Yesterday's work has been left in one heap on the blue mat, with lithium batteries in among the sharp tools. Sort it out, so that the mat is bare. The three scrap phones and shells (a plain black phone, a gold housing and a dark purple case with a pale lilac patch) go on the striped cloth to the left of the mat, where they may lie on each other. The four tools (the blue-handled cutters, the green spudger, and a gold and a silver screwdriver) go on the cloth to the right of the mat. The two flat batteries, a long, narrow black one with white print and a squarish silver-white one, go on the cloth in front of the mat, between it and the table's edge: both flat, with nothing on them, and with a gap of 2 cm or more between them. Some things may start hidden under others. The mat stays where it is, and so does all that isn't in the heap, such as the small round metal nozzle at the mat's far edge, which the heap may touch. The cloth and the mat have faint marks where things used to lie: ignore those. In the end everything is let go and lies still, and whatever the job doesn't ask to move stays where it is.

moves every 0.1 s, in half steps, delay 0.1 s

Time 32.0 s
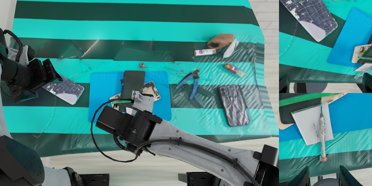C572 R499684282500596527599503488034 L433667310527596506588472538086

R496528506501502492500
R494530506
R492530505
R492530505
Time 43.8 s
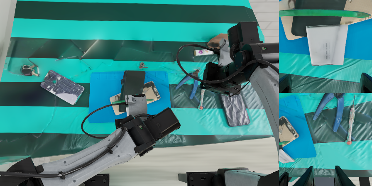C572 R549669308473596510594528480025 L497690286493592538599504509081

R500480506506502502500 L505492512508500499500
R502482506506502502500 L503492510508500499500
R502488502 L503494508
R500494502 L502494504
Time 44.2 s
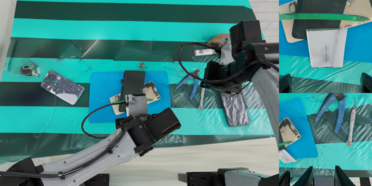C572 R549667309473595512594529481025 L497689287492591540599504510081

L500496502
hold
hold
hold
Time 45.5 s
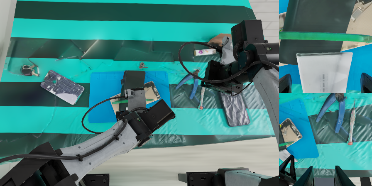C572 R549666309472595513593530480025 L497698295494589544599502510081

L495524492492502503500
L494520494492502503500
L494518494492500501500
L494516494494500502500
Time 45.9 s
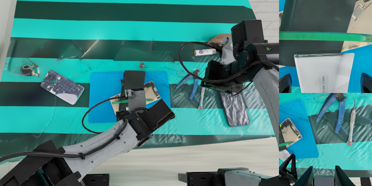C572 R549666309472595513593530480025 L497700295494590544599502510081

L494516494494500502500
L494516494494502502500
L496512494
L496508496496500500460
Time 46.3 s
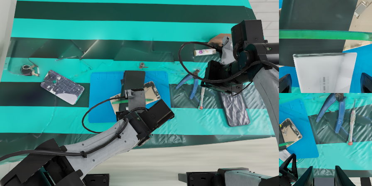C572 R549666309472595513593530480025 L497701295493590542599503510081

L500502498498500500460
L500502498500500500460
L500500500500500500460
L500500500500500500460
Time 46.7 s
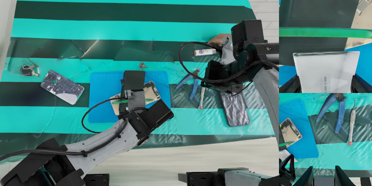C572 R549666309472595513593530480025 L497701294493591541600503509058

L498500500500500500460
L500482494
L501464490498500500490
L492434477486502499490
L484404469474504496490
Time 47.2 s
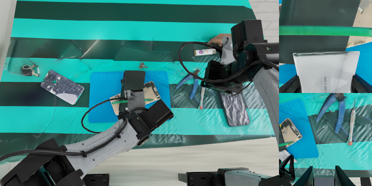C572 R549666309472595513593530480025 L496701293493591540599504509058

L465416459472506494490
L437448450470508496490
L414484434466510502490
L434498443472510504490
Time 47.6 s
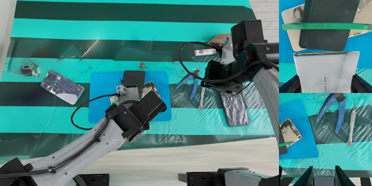C572 R549666309472595513593530480025 L491690290497595530600500508058

L440502446472510500490
L439504448470512498490
L429506447470510496490
L453500457478512496490
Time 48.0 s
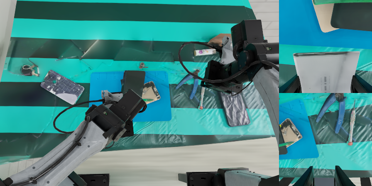C572 R549666309472595513593530480025 L479692283497599515600502507058

L474516466480514497490
L488528475482512497490
L487538481482508497490
L493534487486506497490
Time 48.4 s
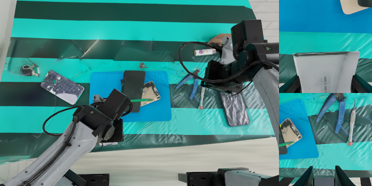C572 R549666309472595513593530480025 L473696278498600504600502503058

L500520496494506496490
L506514502498506494490
L506512504
L506514502
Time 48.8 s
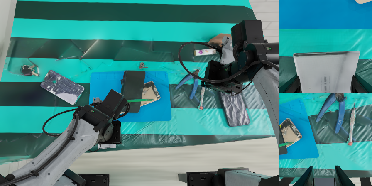C572 R549666309472595513593530480025 L472700277499600499600501500058

L504516502
L506512502
L506510502
L506510504
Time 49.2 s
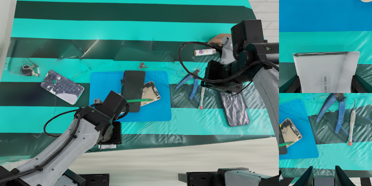C572 R549666309472595513593530480025 L472703277499600499600501500058

L504506502
L504502502
L504498502
L504498502
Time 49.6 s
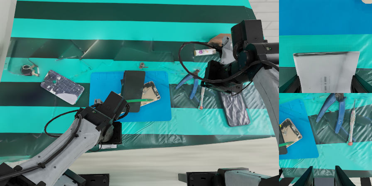C572 R549666309472595513593530480025 L473705277499600499600501500058

L502498500
hold
hold
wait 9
R492502499502490498505 L500498500500500500514
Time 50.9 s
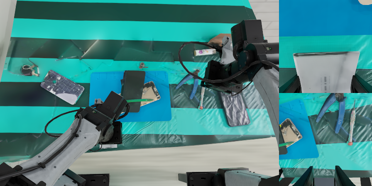C572 R549666309472595513593530480025 L473705277500600500600500499058

R482506499502480496505 L500498500500500500514
R468508498507466492500 L500474500500498500512
R456512497509454491500 L500450500500498498500
R452512497511448489500 L495436510502498494500
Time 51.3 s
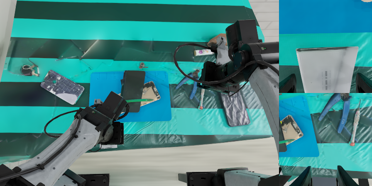C572 R546667309472595512595529489029 L473703277500600499600500499070

R454514497511446487500 L487436515505496492500
R456516497511444487500 L479446513500498494500
R456516497511444487500 L477448510498500494500
R458514499511444487500 L473454518499502492500
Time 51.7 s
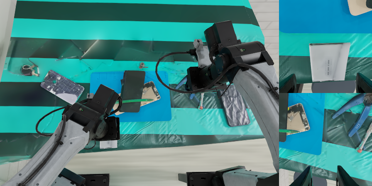C572 R537669308474596509596524515029 L471693280504600503600496503070

R456514499511444487500 L468458524501502492500
R456512501513442487500 L464464528503502492500
R456510501513442489500 L464466532503504492500
R456510501513442489500 L463466538505506490500
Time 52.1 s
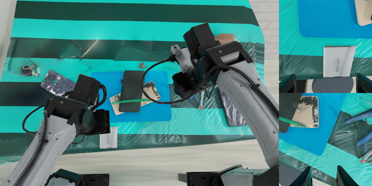C572 R529671307477597506589518541029 L464687284507600504600493506070

R456510503513444489500 L463466540505506490500
R454510501513444489500 L463468540503508490500
R454512501513442489500 L465470540503508490500
R454512501513442489500 L465470540503508490500
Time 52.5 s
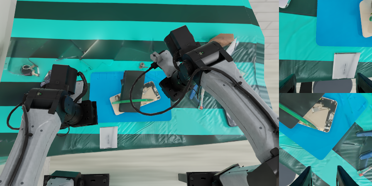C572 R521673306480598505575512565029 L456682289511599506599488508070

R456512501513442487500 L465470540503506488500
R456512501513442487500 L465470540503506488500
R456510501513444487500 L465472542505506488500
R456510501511444489500 L465472540505506488500
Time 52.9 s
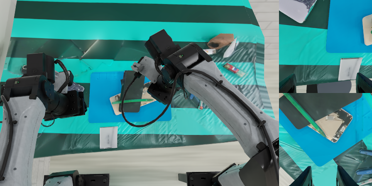C572 R514675306484599505555504583029 L449677295515599508598484508070

R454512501511442489500 L465472542505506488500
R454512499511442489500 L465470542505504488500
R454514497511442487500 L465472542505504488500
R456514497511442487500 L465472540503504488500
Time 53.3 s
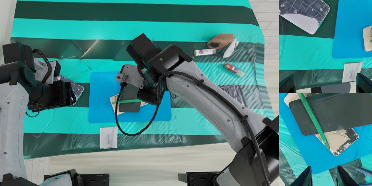C572 R505676306487599506531498595029 L442673301519598510598480508070

R458512499511444489500 L469476536503504488500
R474510500509458491500 L482484527503504490500
R480512501507462490500 L487488521503504490500
R482516501507462490500 L489488519501504492500
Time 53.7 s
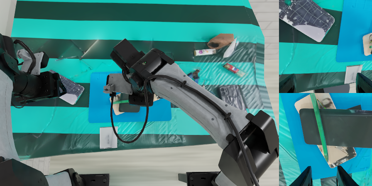C572 R499678305490599508507493599029 L436669306522597512597477508070

R484514501505468492500 L491490519503502492500
R488518499502478494500 L493494518502502494500
R494518500502486496500 L497496514500502494500
R494518502502492498500 L495496518
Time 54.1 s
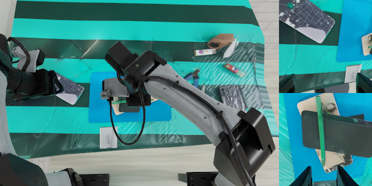C572 R497680305492599509495491599029 L435668307524596512597475507070

R494524498500494496500 L495496520
R496530496498494496500 L493496518502500494500
R499534492498494494500 L493496516502500494500
R503528490496494494500 L495498514502500494500
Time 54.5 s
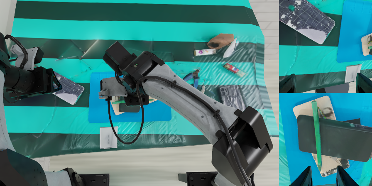C572 R495681307490599511494488599029 L433667308525596512596474507070

R505524488496496494500 L499500514
R507520488496496496500 L501500512
R507518488496496496500 L501500512
R507518488496496494500 L501500512
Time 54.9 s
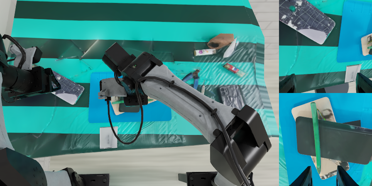C572 R495683307490599511494488599029 L433667309526596512596473507070

R507516488496496494500 L501502510
R507514488496496496500 L499502508
R507510490496496496500 L500500506
R504506496 L498498504
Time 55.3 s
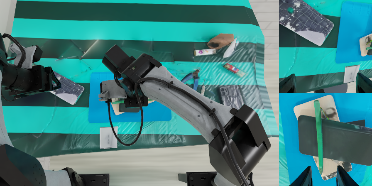C572 R495684306492599510493489599029 L433667310527595512596472507070

hold
hold
hold
hold
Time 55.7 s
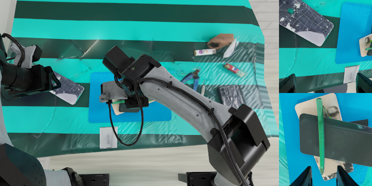C572 R495685306493599509491490599029 L433667310528595512596471507070

hold
R494522502502500500500
R486548505504500502500
R486566505
R487572507
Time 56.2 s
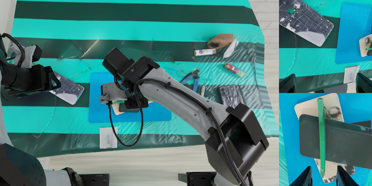C572 R495689305493599509491491599029 L433667310527595512596472507070

R487554511504502502500
R487538515506502504500
R489524513504502504500
R493518508
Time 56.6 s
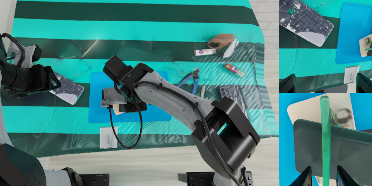C572 R495697305494600508490491599029 L433667310527595512596472507070

R496512504
R498508502
R500506502
R500506502
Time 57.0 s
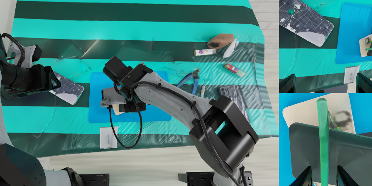C572 R494699306493599509490490599029 L433667310527595512596472507070

R500506500
R500504500
hold
hold
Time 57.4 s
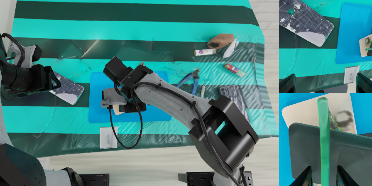C572 R494699306493599509490490599029 L433667310527595512596472507070

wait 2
R498500502500502500470
R498500502500502500470
R500500498500502500488
R502500498500500500493
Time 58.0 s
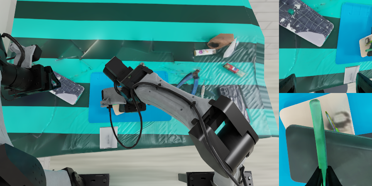C572 R494699306493599510491490599007 L433667310527595512596472507070

R502500498500500500493
R500500498500500500493
R502482498498502500493
R502464496
R517444493496516500493
R526424494496530500493
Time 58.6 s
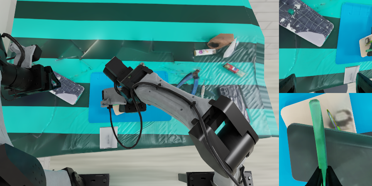C572 R495699305494599508492491599007 L433667310527595512596472507070

R551430493498540502493
R573440493500546502493
R573460493498540502493
R581480486496538500493
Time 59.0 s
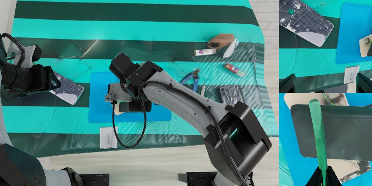C572 R501692304495600508509493599007 L433667310527595512596472507070

R581488486496538500493
R575486487496534500493
R575480495500536502493
R575480493500538502493
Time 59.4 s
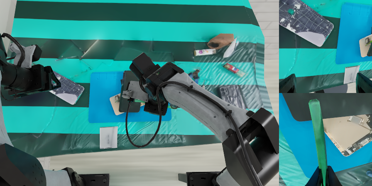C572 R514693302499600504528496596007 L433667310527595512596472507070

R571484489500534502493
R575486489500536502493
R577486489498536502493
R569488491498532502493
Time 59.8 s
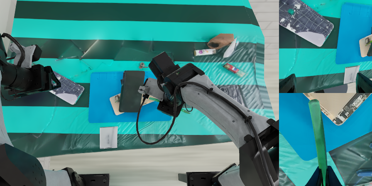C572 R527693300500600503545497589007 L433667310527595512596472507070

R569496491498534502493
R567506487498536502493
R561508486498532502493
R546514495500528502493
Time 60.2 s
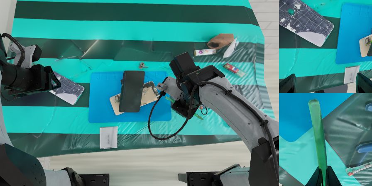C572 R537694298501600500559499580007 L433667310527595512596472507070

R532516502504524502493
R526518504504522502493
R522516506504520502493
R513506509506512502493
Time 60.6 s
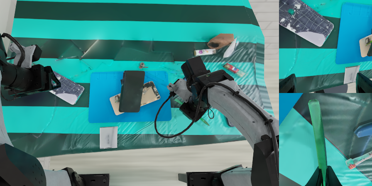C572 R545699296502600497570500571007 L433667310527595512596472507070

R507506511506508502493
R503508508504504502493
R504512506
R504514506
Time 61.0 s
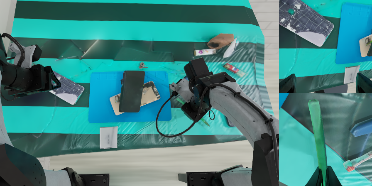C572 R546701296501600499574500568007 L433667310527595512596472507070

R504512504
R504510504
R502510506
R502508504
